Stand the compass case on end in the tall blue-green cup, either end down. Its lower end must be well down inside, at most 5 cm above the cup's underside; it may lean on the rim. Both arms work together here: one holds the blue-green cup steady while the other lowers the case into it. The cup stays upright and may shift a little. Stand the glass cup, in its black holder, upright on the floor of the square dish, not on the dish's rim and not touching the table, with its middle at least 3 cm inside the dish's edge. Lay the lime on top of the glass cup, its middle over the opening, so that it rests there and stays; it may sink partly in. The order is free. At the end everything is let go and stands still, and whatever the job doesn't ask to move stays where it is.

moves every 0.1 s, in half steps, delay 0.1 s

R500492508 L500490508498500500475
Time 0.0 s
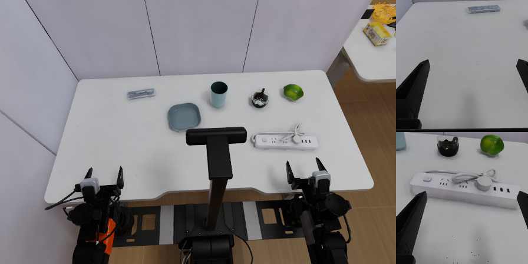C559 R581681333493506600599492508094 L417681327493511599600501507094

R499484514496500500500 L499480518496500500475
R499476526492500500500 L498470538492500500487
R498472536490500499500 L497464554490500499500
R497478528494498500500 L498480544488500499500
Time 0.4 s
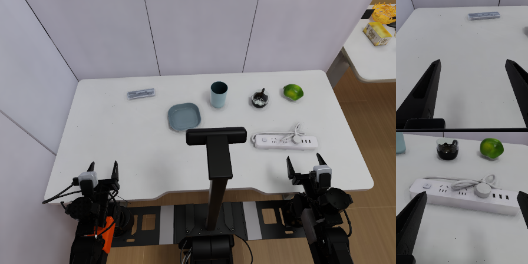C559 R581677337493507599599492508094 L416675331493511599600501507070

R496484530494498500500 L499492552484500497500
R498478536494500500500 L499484562484500497500
R498476544490500499500 L500482574482498497500
R496484530494500500500 L499496550484498497500
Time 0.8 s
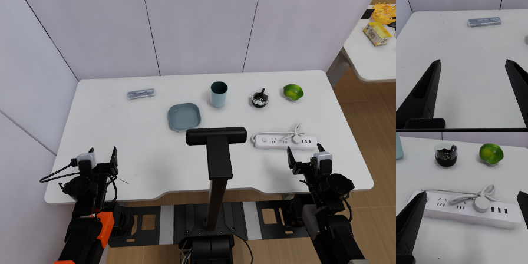C559 R581672343493511599599492508094 L415669341492517598600501508070

R496486534494498500500 L509506553482504497500
R494484544492498500500 L503500564482500495500
R495482554490500499500 L502498578480498493500
R490490536492498500500 L501506556484498495500
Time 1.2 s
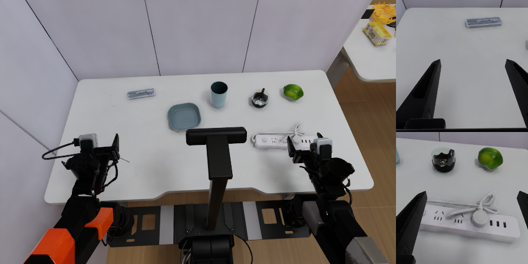C559 R581668351494515599599492508094 L417667352493525597600499507070

R490498536492498500500 L503514556482498497500
R486498545490494501500 L505514566478498495500
R487500555488496501500 L506514578476498493500
R492500538492500502500 L505518554480498495500
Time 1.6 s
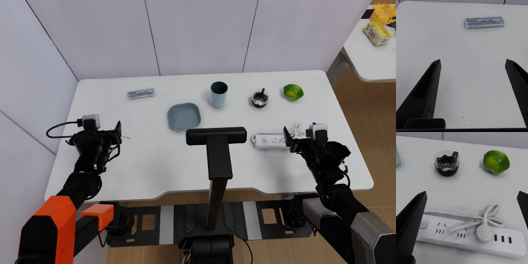C559 R578666360491521597599492510094 L417667364493535593599496509070

R488508537490498501500 L507524554480498497500
R480514545486496501500 L511522565480498497500
R477520555482496501500 L512522577478498497500
R482514537488496499500 L507524552482500497500
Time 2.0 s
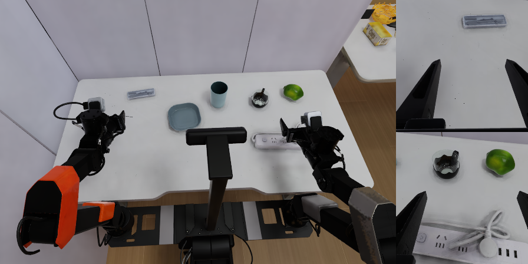C559 R577668369492528596599493511094 L418668376493546589599494511070

R484516537488496499500 L509528553482498497500
R480520545484496501500 L511532561480498497500
R475526555480496501500 L514532575480498497500
R480520537486496499500 L509532551482498499500
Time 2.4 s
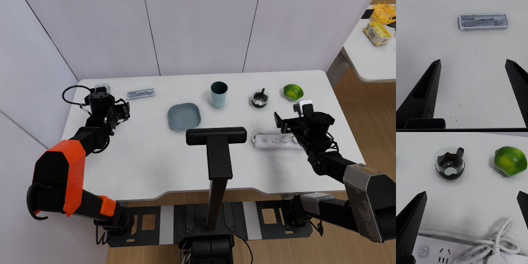C559 R574671377490537592599494513094 L420672387493555583599493513070

R480518535488496499500 L509536551482498501500
R480522543484496501500 L513536559482498499500
R475526553482496501500 L516540569480498499500
R482520537486496501500 L512538547484498499500
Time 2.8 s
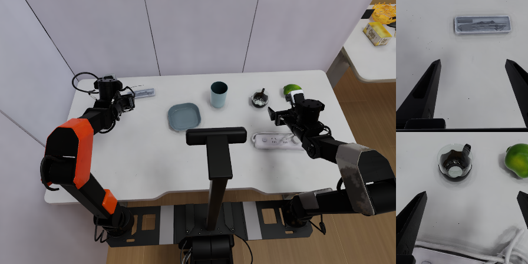C559 R570675386488546588599495515094 L422676398492563577599494515070

R482518533488496501500 L514540547484498501500
R480518539486496499500 L515544553482498501500
R478520543484496499500 L519546563482498501500
R482518531488498501500 L514544543484498501500
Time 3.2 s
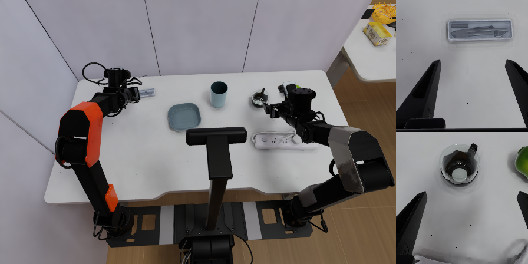C559 R567678393487554583598496518094 L424682408491570571599496517070

R485512525492498502500 L512542535486498501500
R485512523490496501500 L510536531486498501500
R485512521492496502500 L510528531490498501500
R489510517494498500500 L509528524492498502500
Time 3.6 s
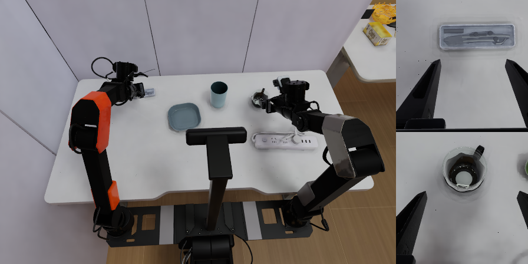C559 R565680399486559580598498519094 L426687415490576565598498518070

R491510514494498500500 L509524519492500502500
R491506510 L507516512494500500500
R492506508496498502500 L505512510496498500500
R492506508494498502500 L505512510496498502500
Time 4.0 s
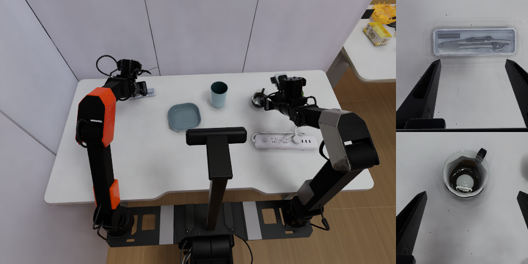C559 R564682402486561578598498520094 L427691419489578562598499519070

R491508510 L505512510494500502500
R491508510496498502500 L505514510
R492508506 L506512508
R494504504 L504508502
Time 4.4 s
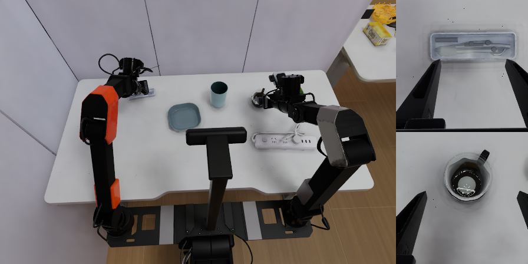C559 R563683404485563576598499520094 L428693421489579560598500519070

R496502500 L504504500
R496502498
R496504498
R496502498
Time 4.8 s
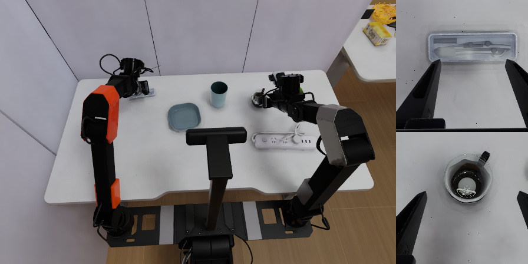C559 R563683404485563576598499521094 L428693422489580559598500519070

R496502498
hold
hold
hold
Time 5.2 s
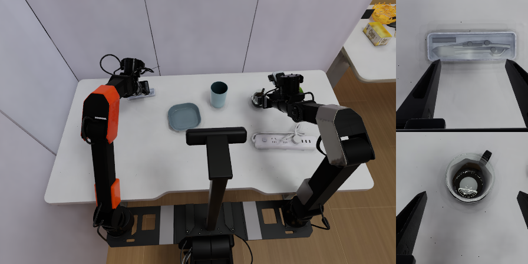C559 R562683404484563576598500521094 L428694421489580559598500519070

hold
R500510504498500500500 L500500502
R498518508 L498502504
R495532520 L497504510
R495542528 L495510514
R494554532 L495514518
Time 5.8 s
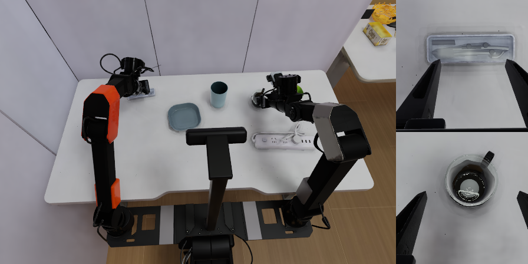C559 R561687407484563576598500521094 L428693423489579560598500519070

R492558534496502498500 L493518520
R494546530 L493518522
R495534528 L493520522
R497516520 L491520522
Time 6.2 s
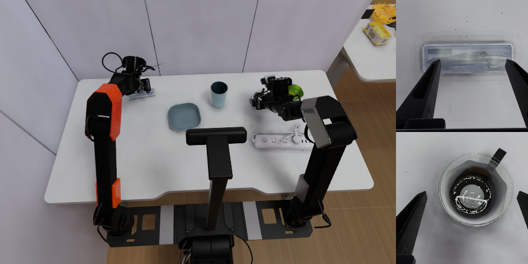C559 R560697412485566574598500521094 L429695426489579560598499519070

R499506514 L489520521
R502500508502500500464 L489520521496498500500
R502498504502500500464 L491520522
R502498502502500500479 L491522522
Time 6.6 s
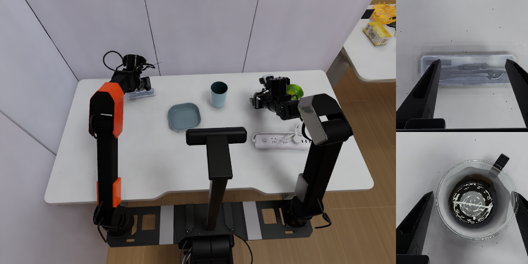C559 R559699415485565574598500521077 L428697430489580560598500519070

R502498502502500500485 L491524522
R502498502502500500485 L489522519
R502498502500500498485 L491522516
L491522512
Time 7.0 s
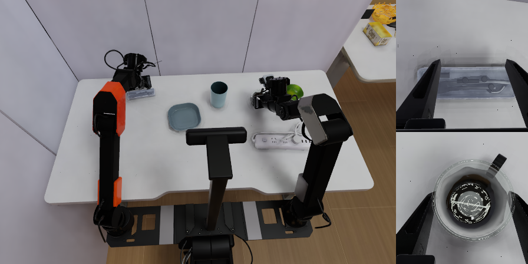C559 R559699415484565575598500521074 L428699434489580559598500519070

L491520510
R502492500 L492518508
R502486500 L492518506
R502470500 L494518506
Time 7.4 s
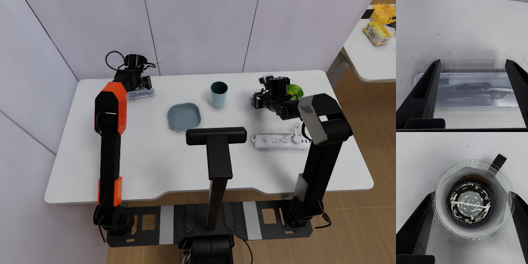C559 R559699415484566574598500521074 L427702436489580559598500520070

R500456500 L494516506
R500458502 L492514504
R500464502 L492512502
R500472500 L492510502
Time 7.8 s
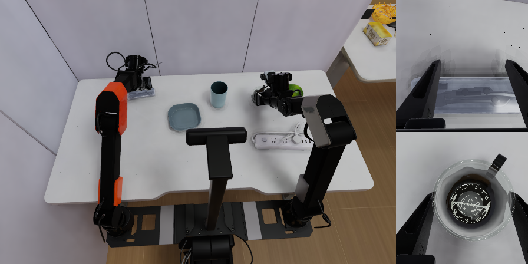C559 R559693414485566574598500521074 L427704437489580559598499520070

R500470500 L494510502
R502472500 L494508502
R502476500 L494508502
R500484500 L494506502
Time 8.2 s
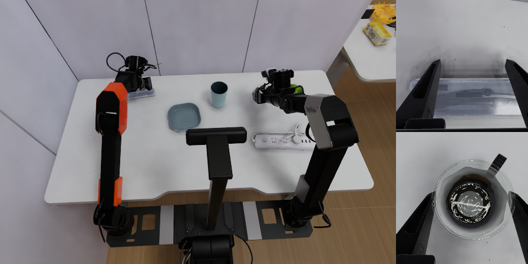C559 R560689414485566573598499521074 L427704437489580559598499520070

R500482500 L494506502
R500480500 L494506502
R500476500 L494506502
R500482500 L494504502
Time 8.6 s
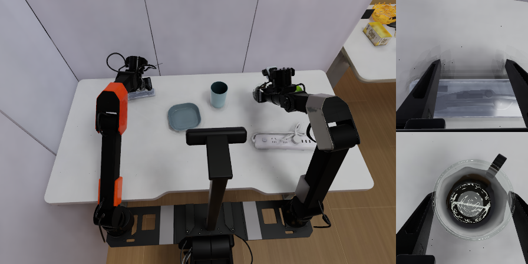C559 R560687414485566573598499521074 L427705437489580559598500520070

R500490500 L496504500
R500494500
R500494500
R500494500
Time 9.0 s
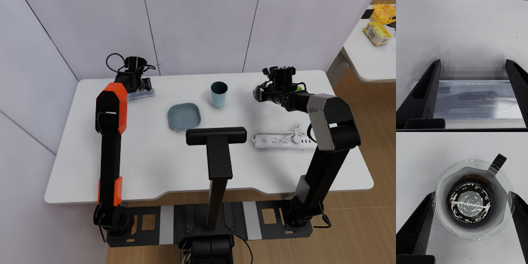C559 R560686414485566574598499521074 L426706437488580559598500520070

R500494502
R500496502
hold
hold
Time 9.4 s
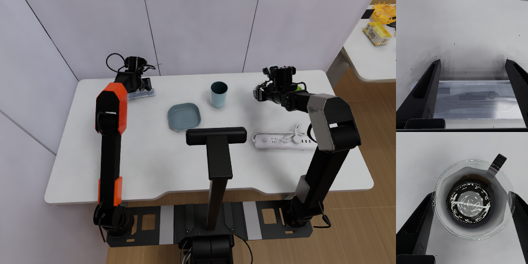C559 R560686414485566574598499521074 L426706437489580559598500520070

hold
R490492493 L500500498
R481486487 L502500494
R461474474 L503500484496502500500
R450466463 L503500476494502500500
R457472472 L503500478
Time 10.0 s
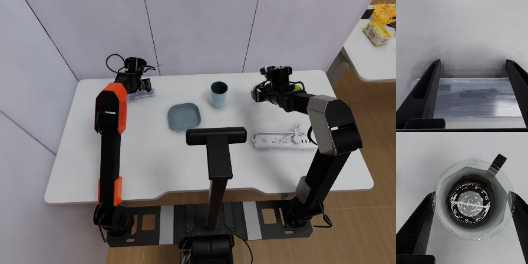C559 R555682410486566574598499520074 L426706436489581558598500519070

R457472472 L503500474494500500500
R452472465 L506498470492500500500
R440464461 L504498464490500499500
R459472474 L503500472494502500500
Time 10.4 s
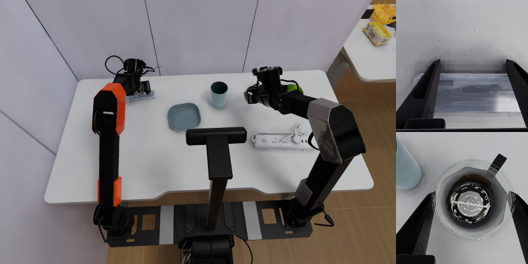C559 R547677404486566574598499520074 L426706431489583555598501519070

R457476476 L504500468492500498500
R450478469 L504498462490500497500
R434472464 L504498454488500497500
R457482478 L504500468492500498500
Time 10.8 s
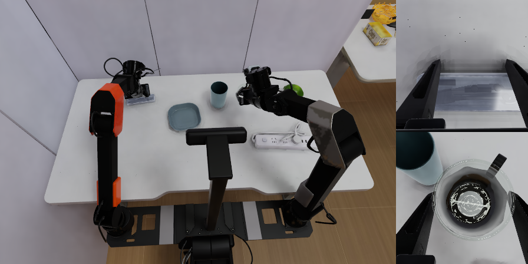C559 R538671398486566574598499520074 L426706425490586551598500519070

R453488481502496502490 L504498468492500498500
R441494479 L504498462490500497500
R425490474 L503500452486500499500
R421498478 L502500454488500499500
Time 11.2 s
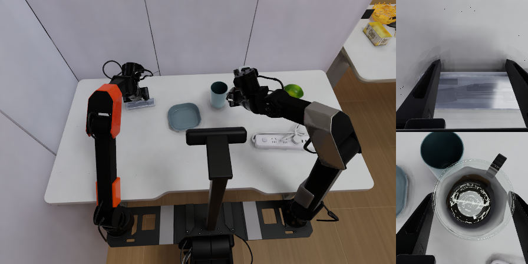C559 R528667394485564575598500520074 L426706419491588546598500518070

R421502482 L504498456490500497500
R421504482 L504498456488500497500
R447504487 L502498468492500498500
R447504487 L503498474494498498500
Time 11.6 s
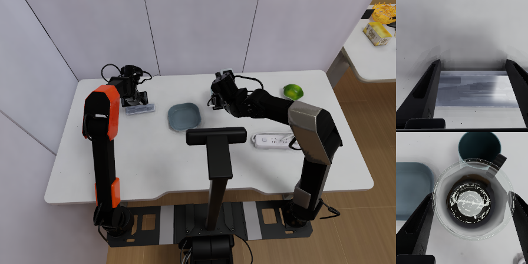C559 R514667390484564575598500521074 L426706412492591540598501518070

R439502487498498500490 L503498472494498500500
R421502484 L504500468492500500500
R446506489 L501500476494500500500
R446512493 L503498484494500500500
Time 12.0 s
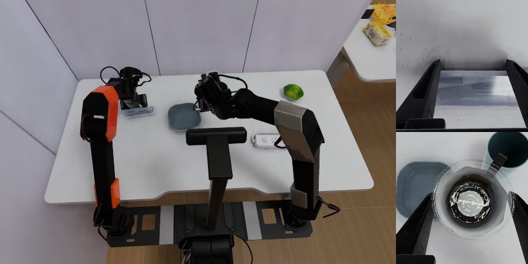C559 R502667388483565574597500522074 L426706407492593536598501519070

R438516495 L503496486
R430516492 L503496488
R436538499 L502486494
R443550511 L502478498498500498500
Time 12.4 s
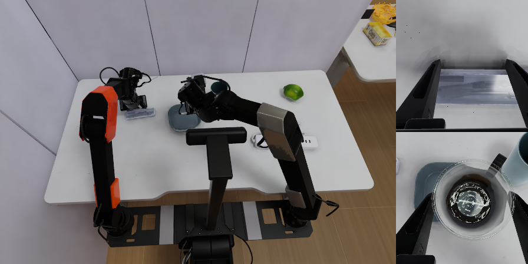C559 R491670387483565574597500522074 L426706405492594534598501519070

R453550514 L504478502
R463556516 L504474508
R469564518 L504474504
R477562519 L504476506
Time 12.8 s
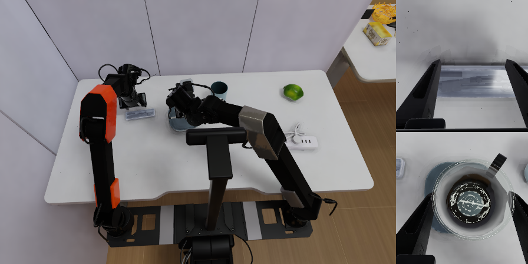C559 R482679390482564574597501522074 L426702405493594533598500518070

R485560513 L502484504
R489554509 L502490502
R494544506 L502494500
R496536506 L502494500
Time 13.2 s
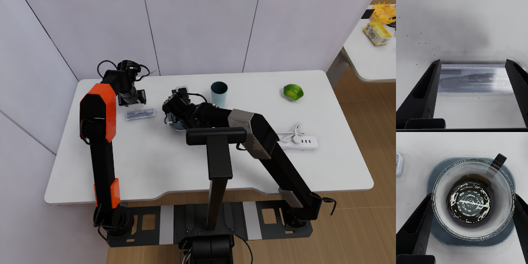C559 R478689391482565574597500523074 L427698406494594534598500518070

R500524506 L502496500
R502522504
R504520504
R504522502
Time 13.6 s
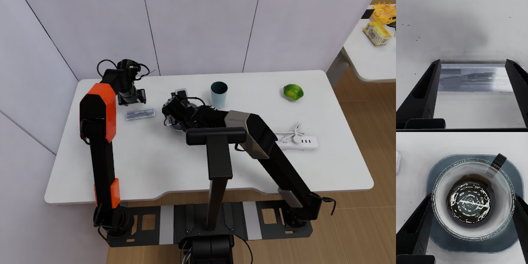C559 R477693392482564574597501523074 L427698406494594534598500518070

R504524502
R502520502
R504520502
R504518502
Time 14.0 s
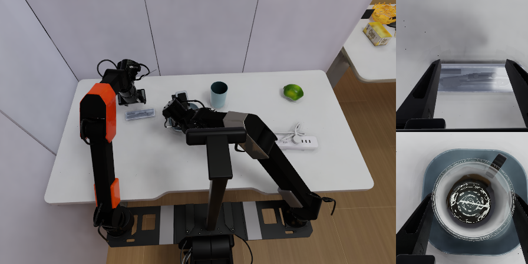C559 R477695392482565574597500523074 L427698406494594533598500518070

R504512502
R504508504
R504506504
R504506504
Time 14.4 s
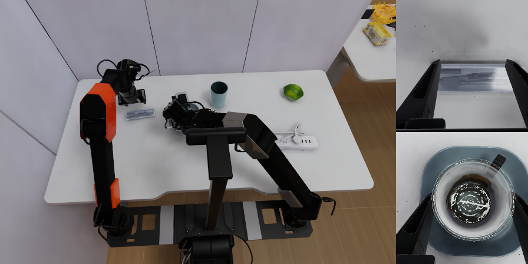C559 R477697392482565574597500523074 L427698406494594533598500518070

R502506502
R502506502
R502504500
hold
hold
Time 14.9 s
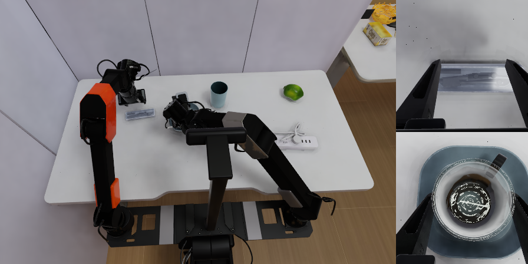C559 R478697392483565574597500523074 L427698406494594533598500518070

hold
R500502500 L498500500498496498500
R500506500 L498500498498492498500
R500506500500500498521 L498500496496484494500
R500504500500500498521 L494500494493478490500
R500502500500500500514 L492500494491472487500
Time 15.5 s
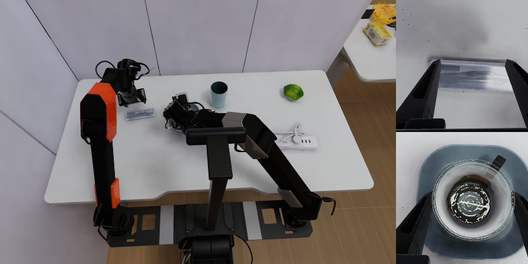C559 R478698392482565574597500523086 L427697405494595531596497526070

L488502493489466487500
R502498494 L488504493489466485500
R503492488 L488504495489466485500
R505470478 L486504493489466485500
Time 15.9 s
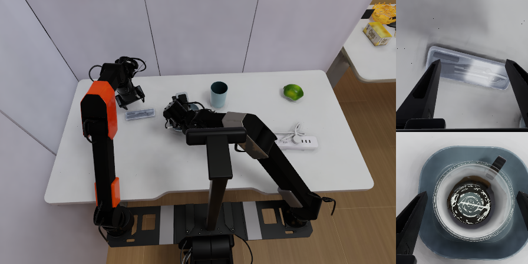C559 R478697392482565574597500523093 L426697404498597523587491549070

R508454468 L488504493489466485500
R520442469500496500500 L488504493489466487500
R530436472502490502500 L488504495491468487500
R527456481500492500500 L490504497494480492500
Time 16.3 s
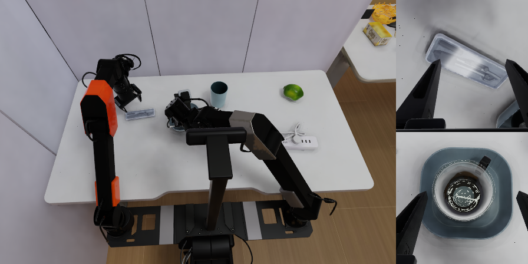C559 R481688388482565574597499524093 L424697402503599516571487569070

R538470494500492500500 L490504495492480492500
R554478503498488500500 L492502494493476490500
R564480507498490500500 L490502495492478492500
R567472514502490500500 L490502495492478492500
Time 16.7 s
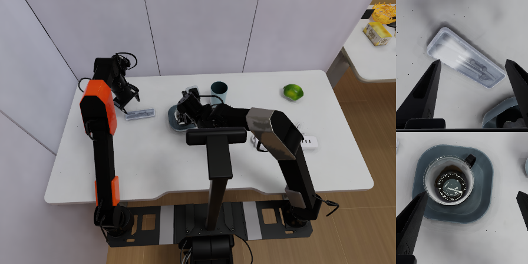C559 R489682386476565572595499532093 L423697401507599513559486579070

R567480514500486500500 L492502498495478490500
R575486518498486500500 L492504496493478490500
R553490515500492500500 L492502496494484494500
R551488513500494500500 L492502498496484494500
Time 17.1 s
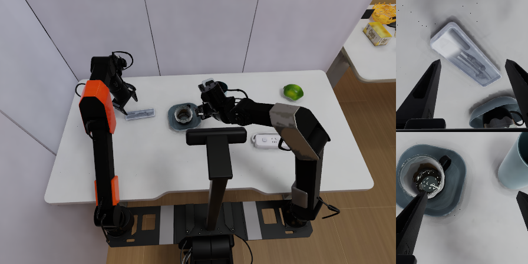C559 R502677390468564570591499542093 L422697400512599510546486588070

R559486513500488500500 L494500496494480492500
R573486518500486500500 L490500493492478492500
R555486515500494502500 L492500498494486494500
R551488513500494502500 L492502498494486494500
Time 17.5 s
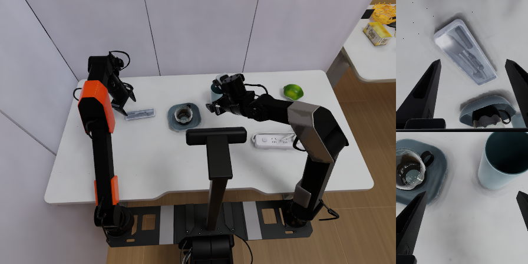C559 R513674393462564567587499550093 L422697399516598508534487593070

R559486513500486500500 L494504496494480492500
R575486520498488498500 L492504494492476492500
R555486515500494500500 L492500496496484494500
R551488515500494500500 L492498498496486494500
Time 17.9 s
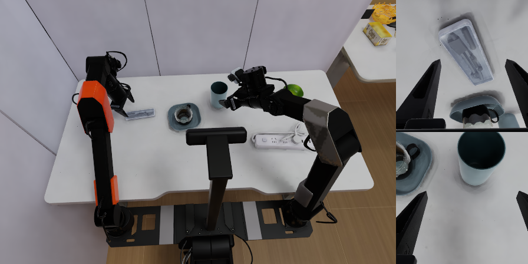C559 R524671395456564563582499557093 L421697399520598506522490597070

R559490515500488500500 L492496496494480492500
R575486522500490500500 L492498496494476492500
R553488515 L492500496496484494500
R553496515500496502500 L492498496496486494500
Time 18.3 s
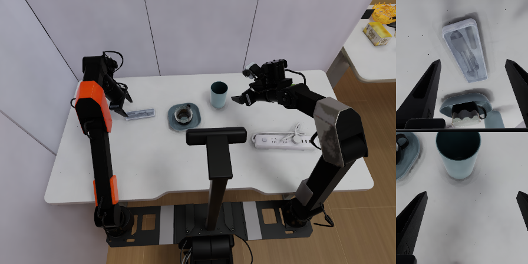C559 R535669398452564559577499564093 L420697398524597506509492599070

R561502515498490502500 L492494496496480492500
R579506522498494500500 L492496496495476490500
R549502517 L492496496496484494500
R547514515 L492496498498488496500
